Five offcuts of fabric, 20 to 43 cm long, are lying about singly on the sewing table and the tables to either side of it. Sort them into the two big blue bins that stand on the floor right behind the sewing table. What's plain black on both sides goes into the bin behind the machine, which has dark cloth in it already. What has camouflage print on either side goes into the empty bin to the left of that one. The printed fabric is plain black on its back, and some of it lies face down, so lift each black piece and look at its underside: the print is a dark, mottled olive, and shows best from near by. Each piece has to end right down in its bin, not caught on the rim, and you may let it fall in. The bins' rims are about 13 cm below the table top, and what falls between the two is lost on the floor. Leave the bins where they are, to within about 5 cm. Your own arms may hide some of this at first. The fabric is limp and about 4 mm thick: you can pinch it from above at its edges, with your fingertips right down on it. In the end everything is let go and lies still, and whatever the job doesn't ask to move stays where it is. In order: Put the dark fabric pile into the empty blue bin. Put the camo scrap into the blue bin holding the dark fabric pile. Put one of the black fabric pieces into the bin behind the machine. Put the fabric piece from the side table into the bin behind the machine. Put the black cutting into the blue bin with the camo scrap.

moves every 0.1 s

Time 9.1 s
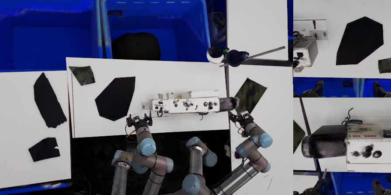C576 R729809240500586550400501499088 L560811236498587549400499498088

L499506499499496498493
L498513499498492497493
L494531497495481492486
L491547495492472488486
L488564493490462485485
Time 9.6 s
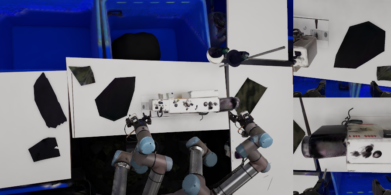C576 R729809240500586550400501499088 L558817235497589546401504485078

L486576492488454482486
L484583491487449482484
L484587491487446482486
L483588490487445482484
L483589490487444483485
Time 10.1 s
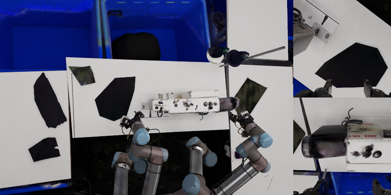C576 R729809240500586550400501499088 L554842233494595532424517437060

L483589489487443484485
L484589489487443485486
L484589489487442487492
L484588489487442488493
L484588489487442489500
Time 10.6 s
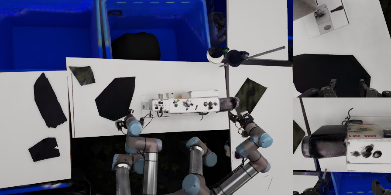C576 R729809240500586550400501499088 L549868230495599516477514404045

L484587489487442490500
L485579490488447492500
L487572491489452494500
L490556493492463496500
L492543494494472497500
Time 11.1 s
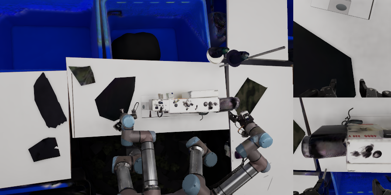C576 R729809240500586550400501499088 L545889227498600503526504404045

L495527496496482498500
L497516497497489499500
L498509499499494499500
L499505499
L500502500
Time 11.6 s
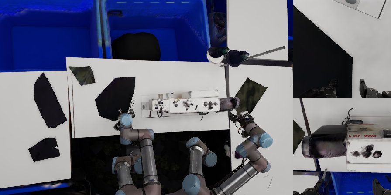C576 R729809240500586550400501499088 L544896226500600500541500409045

hold
hold
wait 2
L501506499
L502512497
L503523495500501500500
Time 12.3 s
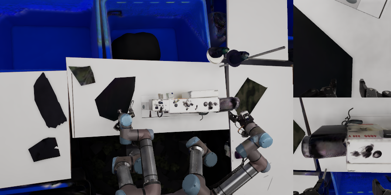C576 R729809240500586550400501499088 L544898226500600500541500409045

L505532493
L505532493499502500500
L505529494
L503520496
L502512497
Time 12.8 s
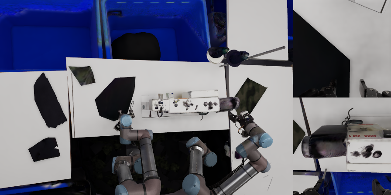C576 R729809240500586550400501499088 L546906224500600500540500408045

L501506499
L501503499
hold
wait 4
L500504500
L500508500
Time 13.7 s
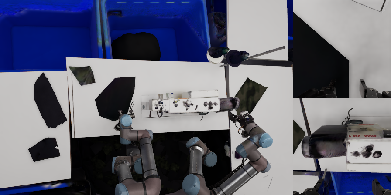C576 R729809240500586550400501499088 L546907224500600499540499408045

L500511500
L500513500
L499511500501500500495
L499508500501500500495
L499505500500500500483
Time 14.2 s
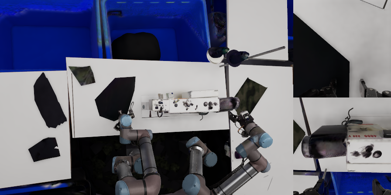C576 R729809240500586550400501499088 L546910224500600500539500408045

L499503500500500500483
L499502500500500500475
L500501500500500500476
L500500500500500500470
L500500500500500500472
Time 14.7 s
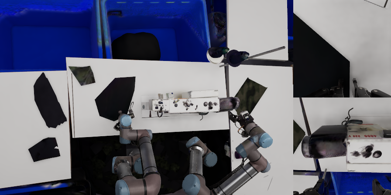C576 R729809240500586550400501499088 L546911224500600500539500408018

L500500500500500500482
L500500500500500500484
L500500500500500500491
L500500500500500500491
L500491500501500501492
L500483501
L499458503505500502492
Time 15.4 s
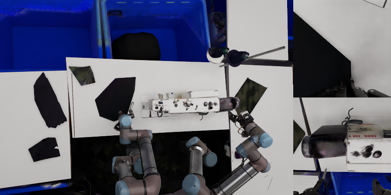C576 R729809240500586550400501499088 L546910223500600500539500408009

L498436507509500503492
L496415514515500506492
L493400519520500508492
L489393528527500510492
L486389535532500512492
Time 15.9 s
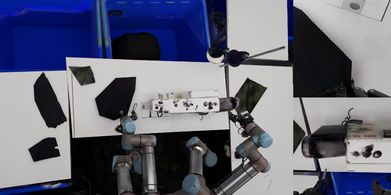C576 R729809240500586550400501499088 L544889227494599513539514409009

L482390545539500514492
L480391553544500516492
L477397561549499518492
L475402566551499519492
L476417562548499518492
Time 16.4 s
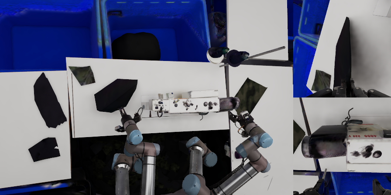C576 R729809240500586550400501499088 L537854245475578557530562428009

L478429557544499516492
L482448544535500513492
L486462533527500510492
L491477520517500506492
L495487511510500504492
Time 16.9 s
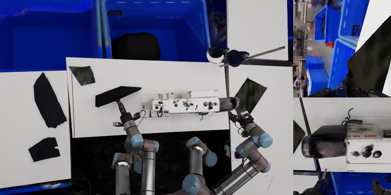C576 R729809240500586550400501499088 L531839258466551579520586453009

L497493506505500502492
L498497503
L499499501
hold
hold
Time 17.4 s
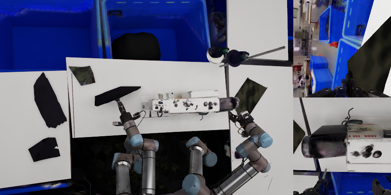C576 R729809240500586550400501499088 L531838259465547581518588457009

hold
hold
hold
L498492503
L496485507500499500492
L487468521501498500492
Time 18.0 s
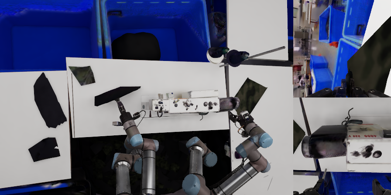C576 R729809240500586550400501499088 L530836260465547581518588457009

L479453534502498501492
L466446552503497501492
L456443566504496501492
L447448578504496502492
L440454585504496502492
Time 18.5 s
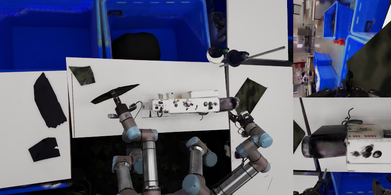C576 R729809240500586550400501499088 L521823272462545581519589459009

L436463590504496502492
L433471593504496502492
L431479595504496501492
L430486596504496501492
L430492597503496501492
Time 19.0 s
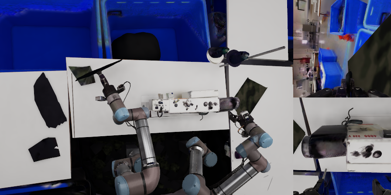C576 R729809240500586550400501499088 L498813302457541581519591464009

L429496597503496501492
L430501597502497501492
L430505596502497501492
L430510596502497501492
L430513596502498501492
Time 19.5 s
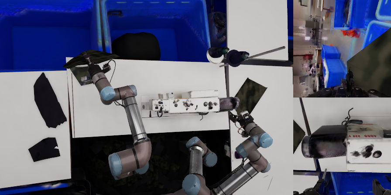C576 R729809240500586550400501499088 L476813330454538580519592467009

L431517596
L432520595501498501492
L436522590
L440524585
L449523572
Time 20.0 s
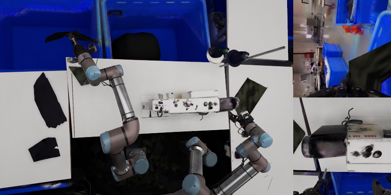C576 R729809240500586550400501499088 L455818358452537580519593468009

L456522562499499499492
L467518546
L476514534
L485509521
L492506512
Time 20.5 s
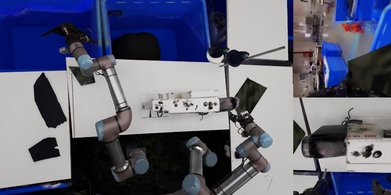C576 R729809240500586550400501499088 L444823371451538579520593468009

L496503506
L498502503
L499501502
hold
hold
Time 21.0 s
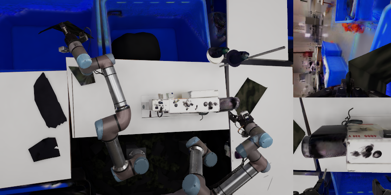C576 R729809240500586550400501499088 L444824372451538579520593468009

hold
hold
hold
hold
hold
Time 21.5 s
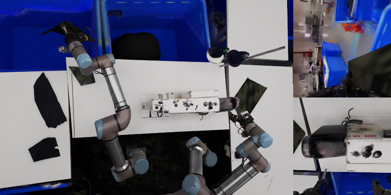C576 R729809240500586550400501499088 L444824372452538579520593468009

hold
hold
hold
hold
hold
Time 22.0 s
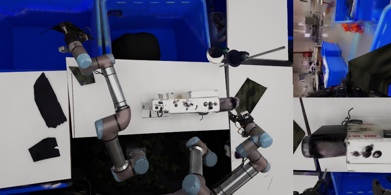C576 R729809240500586550400501499088 L444824372452538579520592468009

hold
hold
hold
hold
hold
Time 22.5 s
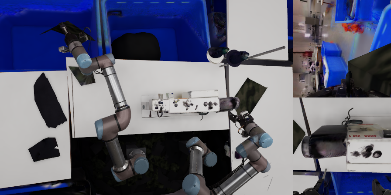C576 R729809240500586550400501499088 L444824372452538579520592468009

hold
hold
hold
hold
hold
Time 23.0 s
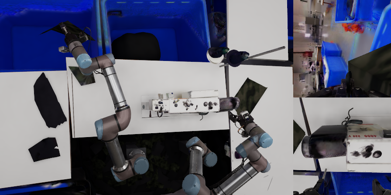C576 R729809240500586550400501499088 L444824372452538579520593468009

hold
hold
hold
hold
hold
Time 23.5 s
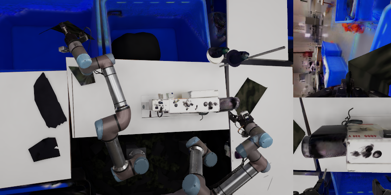C576 R729809240500586550400501499088 L444824372452538579520593468009

hold
hold
hold
L501500499500500500537
L501500498500500500537
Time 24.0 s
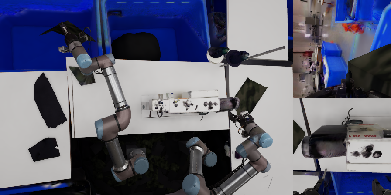C576 R729809240500586550400501499088 L444824372452538579520593468009

L502499497500500500537
L503498495500500500537
L503498496500500500526
L502499497500500500512
L501499499
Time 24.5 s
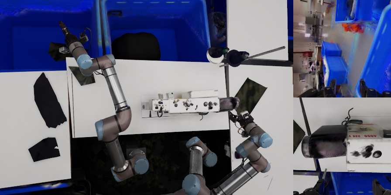C576 R729809240500586550400501499088 L444824371451538579520593468046

L501500499
hold
hold
hold
hold
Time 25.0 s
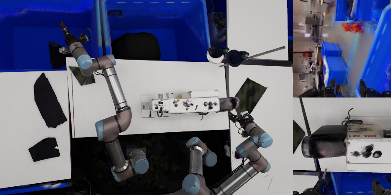C576 R729809240500586550400501499088 L444824371451538579520593468045

hold
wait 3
L502505495498501499500
L504511490496502498500
L510526473490503495500
L515538458484505492500
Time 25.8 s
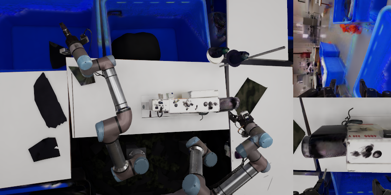C576 R729809240500586550400501499088 L446826369453541578521591464045

L521552441478506489500
L526563430473508487500
L529570421470509486500
L531573417468509485500
L532575414467509486500
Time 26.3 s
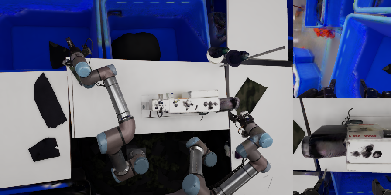C576 R729809240500586550400501499088 L454844349467567567529574440045

L533575413467509486500
L533575413467509487500
L533575412467509487500
L532575412466509488500
L532575412466509489500
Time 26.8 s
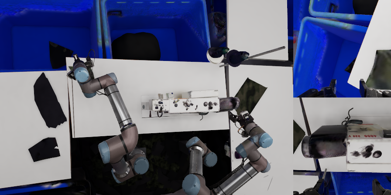C576 R729809240500586550400501499088 L464865326482588545532548418045

L532574413466509490500
L531572415466509490500
L528565423469508491500
L525557431472507493500
L520544446479506495500
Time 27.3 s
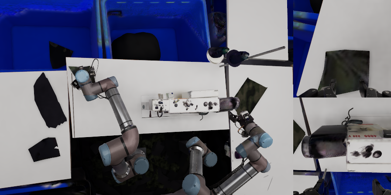C576 R729809240500586550400501499088 L475888301497599511527512404045

L515533459484505496500
L510521473490503497500
L506513484494502498500
L503507491496501499500
L502505495
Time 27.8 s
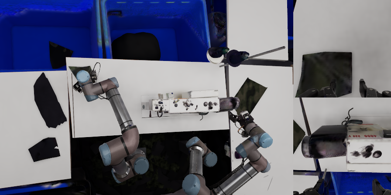C576 R729809240500586550400501499088 L478894293500600501524501403045

L501503497
L501503498
L501502499
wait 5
L502508499
L504515497501499500500
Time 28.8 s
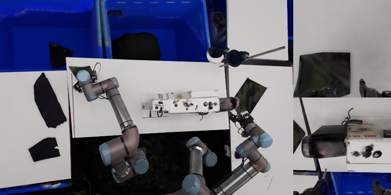C576 R729809240500586550400501499088 L478895292500600499524499403045

L507531496
L508544495501498500500
L507545496
L506542497
L504533498
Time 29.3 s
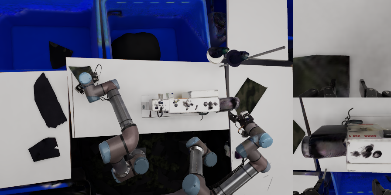C576 R729809240500586550400501499088 L480905291500600500525500403045

L503525499
L501517500500499500495
L501510500500500500495
L500506500500500500483
L500503500500500500483
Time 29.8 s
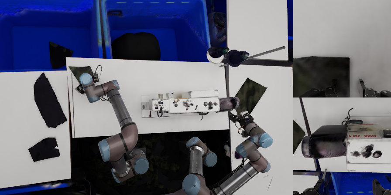C576 R729809240500586550400501499088 L481911291500600500525500403041

L500502500500500500475
L500501500500500500476
L500501500500500500470
L500501500500500500472
L500501499499500500482
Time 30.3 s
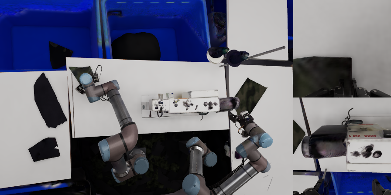C576 R729809240500586550400501499088 L481911291500600500525500403012

L500501499499500500484
L500501499499500500492
L500500500500500500492
L500492500500500500492
L500483500
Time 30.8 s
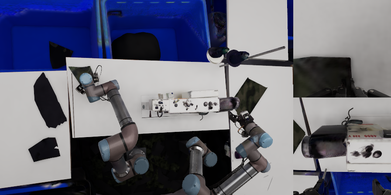C576 R729809240500586550400501499088 L481912291500600500525500403009

L499458503502500500492
L497434507503500501492
L493412518508500502492
L490399526511499502492
L483396542518499504492
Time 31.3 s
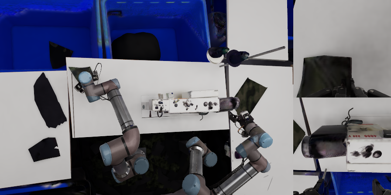C576 R729809240500586550400501499088 L479893294499600504525504403009

L478398554523499505492
L471408570528499506492
L466418582531499507492
L461432593532499507492
L458446601532499507492
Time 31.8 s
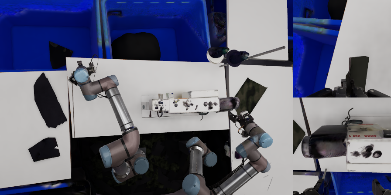C576 R729809240500586550400501499088 L470868315491595531525532409009

L456460606531499507492
L454471609531499507492
L454481610529499507492
L453488610528499507492
L457493600525499506492
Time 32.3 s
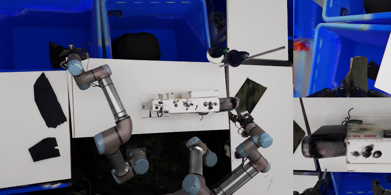C576 R729809240500586550400501499088 L456860344484581556522558422009

L461496590523500505492
L470498569518500504492
L477499552514500503492
L486499532509500502492
L491498519505500501492
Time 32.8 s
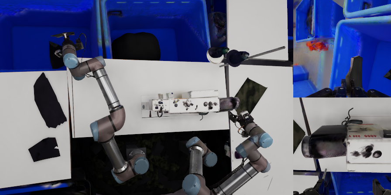C576 R729809240500586550400501499088 L445860368480568571518574435009

L495498510
L497498504
L498498502
L499498500
hold
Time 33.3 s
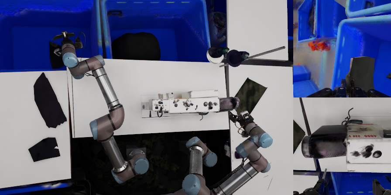C576 R729809240500586550400501499088 L445859370480567572518575436009

hold
L500498499500500500537
L500498498500500500537
L501496497500500500537
L501495496500500500537
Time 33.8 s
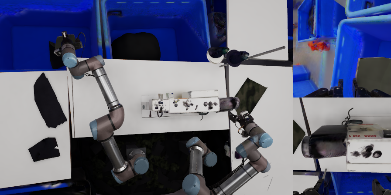C576 R729809240500586550400501499088 L444860369480567572518574436026

L501493496501500500526
L501495497501500500512
L501496498
L501497499
L501497500
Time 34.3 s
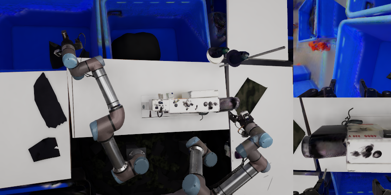C576 R729809240500586550400501499088 L445859368480566572518575436045

L500497500
L500498500
hold
hold
hold
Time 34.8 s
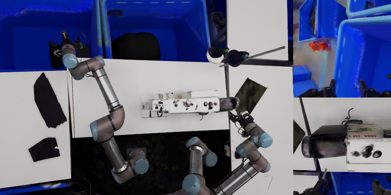C576 R729809240500586550400501499088 L445858368480566572518575437045

hold
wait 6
L498503492498496500500
L497506483496492499500
L492513459491482497500
L488519438487473495500
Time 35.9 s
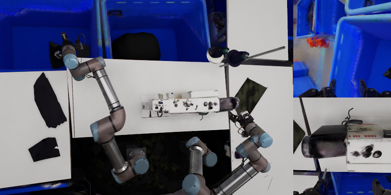C576 R729809240500586550400501499088 L444859366477568570522573436045

L484526416484464493500
L481531400482458490500
L480535390481454488500
L479536384481452485500
L479537382482450483500
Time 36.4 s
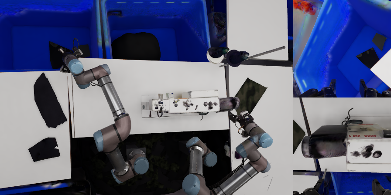C576 R729809240500586550400501499088 L439869335462583540559556441045

L478537380484450482500
L479537380486449480500
L479537380488449479500
L480537381491449477500
L480537381493450476500
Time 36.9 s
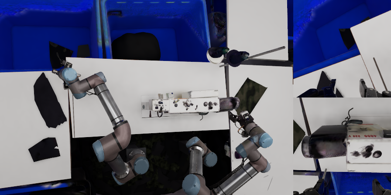C576 R729809240500586550400501499088 L434881299469595509591533476045

L481536383496450475500
L481536384498450475500
L483533394500454477500
L485530405502458479500
L489523426502467484500
